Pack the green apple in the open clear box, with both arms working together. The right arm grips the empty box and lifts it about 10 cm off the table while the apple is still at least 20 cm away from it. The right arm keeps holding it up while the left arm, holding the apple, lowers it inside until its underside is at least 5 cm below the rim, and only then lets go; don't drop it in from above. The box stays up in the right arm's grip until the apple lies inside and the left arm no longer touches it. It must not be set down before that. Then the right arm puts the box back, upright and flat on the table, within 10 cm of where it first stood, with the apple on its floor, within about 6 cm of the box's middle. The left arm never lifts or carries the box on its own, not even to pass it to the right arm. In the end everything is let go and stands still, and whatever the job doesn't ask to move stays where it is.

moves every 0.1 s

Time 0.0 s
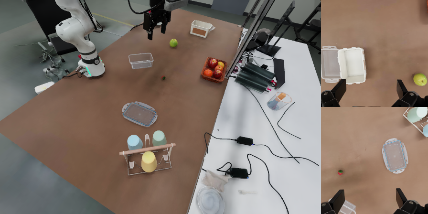C554 R501579406496600499437497422088e398523460 L627576639504600495447498415089e520524701

R499505508500499500460 L493506496
R498510515501498501460 L487511493500501500500
R496519532501494501460 L472523485500503500500
R495526546502492501470 L460532479500504500500
R491534562503487501485 L444541474500505500500
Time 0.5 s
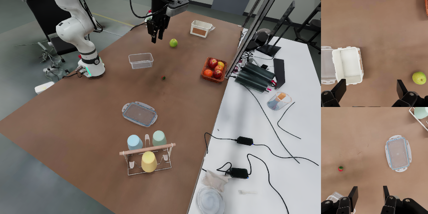C554 R501586413493600500442496419045e398523462 L621584633502600496443498418089e518523701

R485538573504484502494 L433546472500507499500
R481540579505480502500 L427550471500508499500
R479541581506478503500 L424551473500509499500
R479542580506476503500 L425552474500510500500
R480543579507475503500 L427551475500510500500
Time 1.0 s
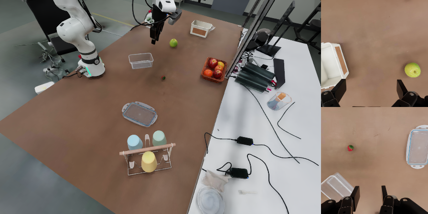C554 R498603442485599504465499406042e393522468 L596604619501600498433499426089e508521702

R482543577507475503500 L429551474500510500500
R482543576507474503500 L431551473500510500500
R483544574507475503500 L433552473500511500500
R483546573507475503500 L434553473500511500500
R485552568508476503500 L438556474500510500500
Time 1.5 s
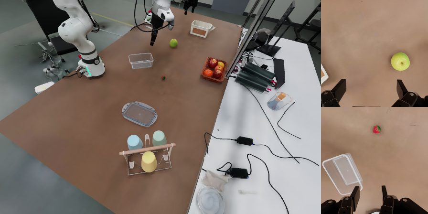C554 R492621470477597505498505400042e393522471 L570624607500600499422500438089e504521701

R487557565508477504500 L442560473500509500500
R489565557507479504500 L450568475500509500500
R490571551507481505500 L456573477500508500500
R492570539506485504500 L469574482501507500500
R493568530505488503500 L478572486501506500500
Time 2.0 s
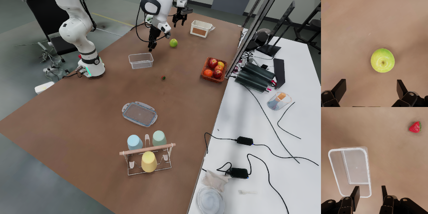C554 R487646490470595505522512403042e402524472 L551650598499600499415499447089e509523693

R495557518504493502500 L489562491501504499500
R496548510503496501500 L495553494
R498534505 L499539496
R499524502 L501527498
R499512501 L503513499
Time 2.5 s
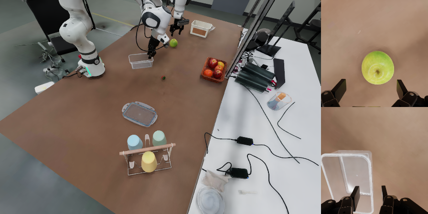C554 R486662494468594507525516405042e412527471 L548668596497600500414498449089e519528684

R500505500 L504504500
L504499500
L504497500
L504498500
L504498500
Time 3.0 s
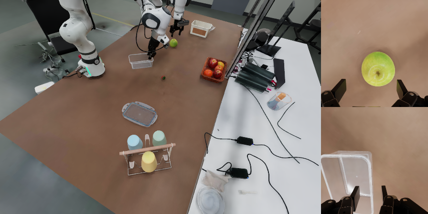C554 R486663494468595507525516405042e412528471 L548669596498600500414499449089e520528684

L503498500
L502498501
L501498501
L501498501
L501498501
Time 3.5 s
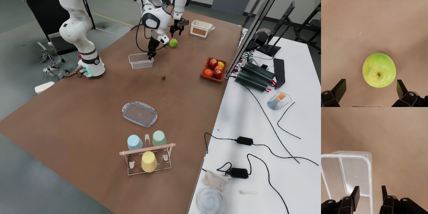C554 R486663494469595507527516405042e412528471 L549669596500600500414500449089e520528683

L501498501
L500498502
L500499502
L499499502
L499500502
L499501502
L499501502
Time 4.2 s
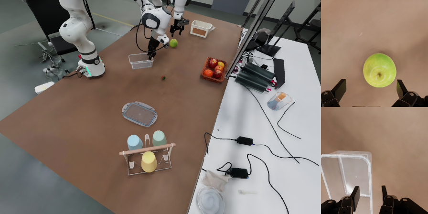C554 R486663494469595507527515405042e412528471 L549668596500600500414500449089e519528684

hold
hold
hold
hold
hold
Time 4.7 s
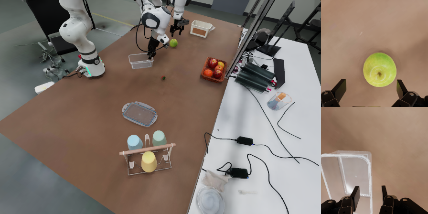C554 R486663494469595506527515405042e412527471 L549669596500600500414500449089e519528684

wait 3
R502506502 L496506496
R504511504 L492512492
R504520506500502500500 L490523490
R505529508 L491533488
R502536509 L494538489
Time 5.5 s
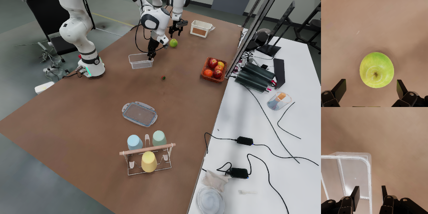C554 R486666494471595507527515405042e413528471 L547672595502600501414502449089e520529682

R500540509500503502500 L497539490
R498539508499503502500 L500535491
R498535506499503502500 L501530491
R498530506 L502526490
R499525505 L502524489
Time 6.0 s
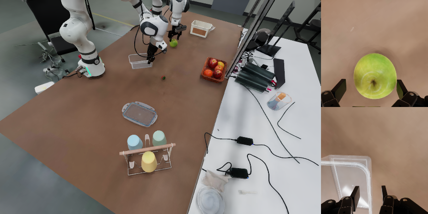C554 R484676496470595507526515405042e418531471 L546681596501600501414501449089e525533677

R500522504 L501523488
R500520504 L501523488
R501517503 L501519488
R502514503 L501515489
R503511503 L502511489
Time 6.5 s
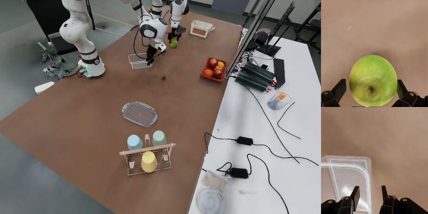C554 R483679496470595507526515405042e420532471 L546686596501600501414501449089e526535674

R503510503 L502509489
R504509503 L502508489
R504507502 L502508490
R505503501 L501508491
R505501500 L501507494
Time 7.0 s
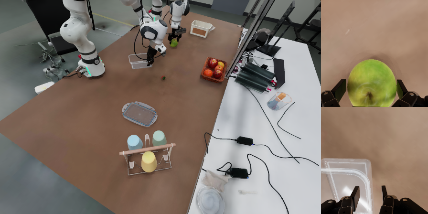C554 R483682497469595507524515404042e423533471 L546687594500600500414500449089e527536673

R504499500 L500505496
R501498500 L500502499
R499498500
R498498500 L500497501
R497498500 L500497501
R497498500 L500497502
R497498500 L500497502
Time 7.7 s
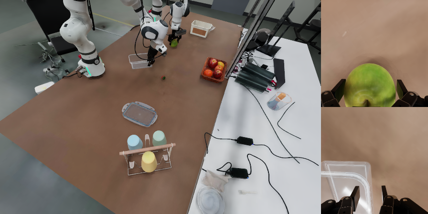C554 R484682497469595507524515404042e423534471 L546688593500600500414500449089e529538672

R498498499 L501497502
R499498499 L501497502
R499498499 L501497502
R500498500 L500497502
R500498500 L500498502
R500498500 L500499503
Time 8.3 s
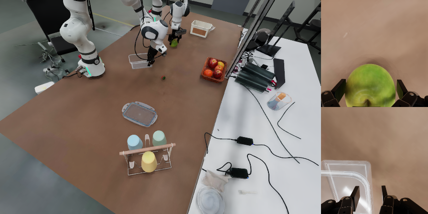C554 R484682497469595507524515404042e423534471 L546688592500600500414500449089e528537672

R500498500 L499500503
L499500504
L499500504
L499500503
hold
hold
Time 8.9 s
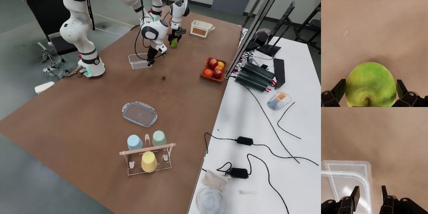C554 R484682497469595507524515404042e423534471 L546688593500600500414500449089e528537672

hold
hold
hold
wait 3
R498500500500500500460 L500500500500499501460
R498500500500500500460 L500500500500499501460
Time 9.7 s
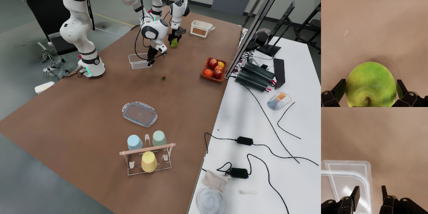C554 R484682497469595507524515404034e423533471 L546688593500600500414500449084e528537672

R499500500500500500460 L500500500500499501460
R499500500500500500474 L499501500500500501460
R499500500500500500489 L499502500500500501460
R499500500500500500493 L499501500500500501460
R499501500500500500493
R499501500500500500493
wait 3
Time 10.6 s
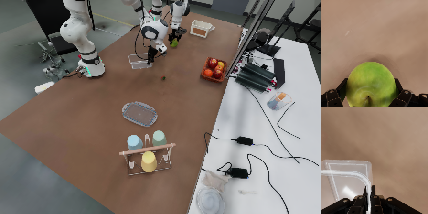C554 R484682497469595507524515404006e423533471 L547687593500600500414500449079e528537673

L498501499
R499491499 L498491499
R499481500 L499481499
R500462500 L500460500
R500445500 L503440500
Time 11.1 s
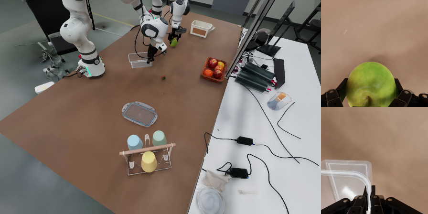C554 R483677496468595505525514404006e420532471 L545684593497600500414498448079e526535675

R502436503 L504420500500491498490
R505433507 L505408501500482497490
R509447515503507499493 L502411500500471496490
R513462522504513499493 L499420497500463496490
R517480528504523500493 L494434492500458497490
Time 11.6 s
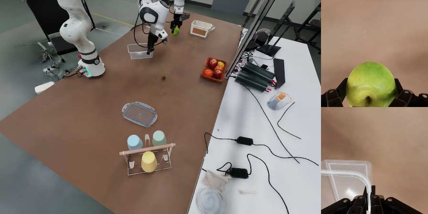C554 R484657499471596506518511402006e407525473 L545654593499600500434499425079e513525688

R520492532504532501493 L490445486500456499490
R522498534504538501493 L484456478500455500490
R525500534504541500493 L481462472500454500490
R527501534504543499493 L477470466500454500490
R526503534504544499493 L475475463500454500490
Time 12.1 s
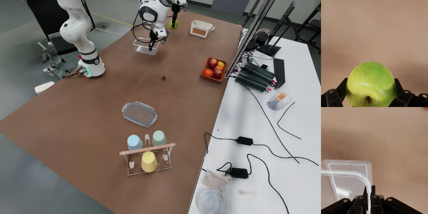C554 R489655508477595519470512405006e406525474 L538639586500600500486500401079e508524691

R524504533504544499493 L473482459500455500490
R522504532503544499493 L473489456500455500490
R521504532503544499493 L473496452501455500490
R521502532503544499493 L474501449501455499490
R521500531503541498493 L474504447501459499490
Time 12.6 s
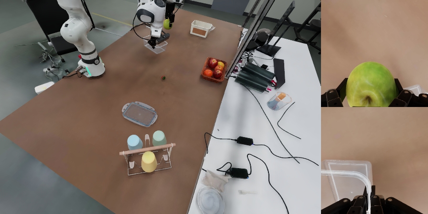C554 R495656519492595529424513436006e406525475 L524635573498600499544500410079e510526684

R520499530502538498493 L473505445501462498490
R520498529502529498493 L475504448501473498490
R521498530503523499493 L478504450501482497490
R520498527503514499493 L486503459501490497490
R520500524503508499493 L494502466501494497490
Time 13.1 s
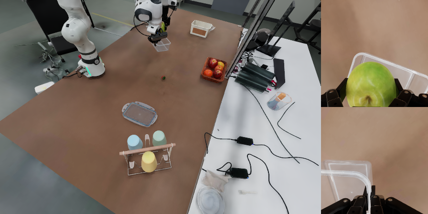C554 R499656528502596529408513463006e405525478 L511636559497600499567502426079e513532673

R519501518503504499493 L503502476501496496490
R519502513503502499493 L509501483500497496490
R519504509502502499493 L511500488500498496490
R518505508 L511500491500498495490
R517505508 L510499492500498495490
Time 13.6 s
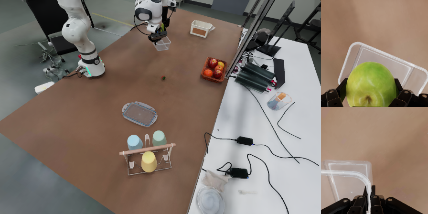C554 R499655530503596529407514465006e406525478 L510636556497600500568502427079e514534670

R517505508 L510500492500498495490
R515505507 L507500492500499497490
R510505505 L504501494
R506503502 L502502496
R502501500 L501502498
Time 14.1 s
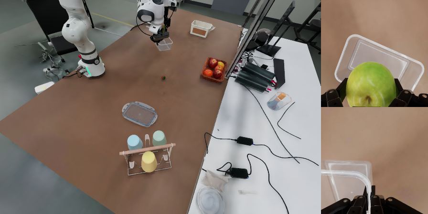C554 R504657533504595531407515466006e410527478 L512636554500600500569500428079e514535668

R500498498
R498497497
R497497498 L500498501
R497497498 L500498502
R497497498 L500498502
R497497497 L500499502
R497497497 L500499502
R497497497 L500499502
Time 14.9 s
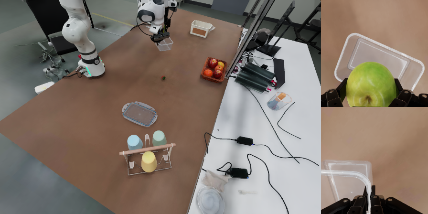C554 R504657533504595531407515466006e410527478 L512637553500600500569500428079e514535668

R497497498 L500499502
R496498498 L500499502
R496500498 L500499502
R496501498 L500499502
R497501499 L500499502
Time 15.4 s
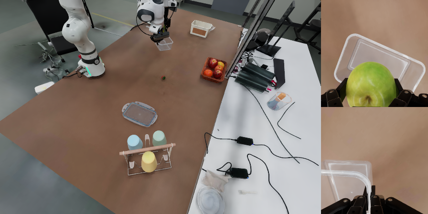C554 R504656532504595531407515466006e409527478 L512637553500600500569500428079e514535668

R498501499 L500499502
L500499502
hold
hold
L499501502
L499501502
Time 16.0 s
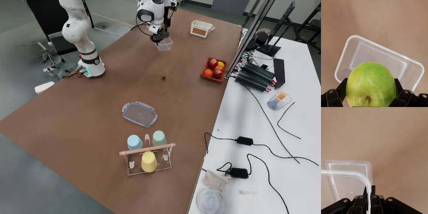C554 R503656532504595531407515466006e409527478 L512636554500600500569500428079e514535668

hold
hold
hold
L499509501
L499519503
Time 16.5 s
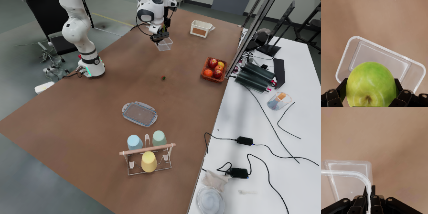C554 R503656532504595531407515466006e409527478 L512637555500600500569500428079e514535668

L499533503
L500543501
L501548498
L502550495
L502543492
